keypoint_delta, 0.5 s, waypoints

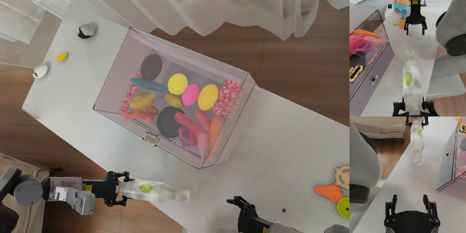R -139 725 -164, -77 63 9, 11 -1 99, 68. L -415 702 -105, 60 80 -7, -10 0 -99, 37. Camera 847, -37 92 12, 93 37 0

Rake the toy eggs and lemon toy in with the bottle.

R501500501499501494500501503 L370493614406543599396534526
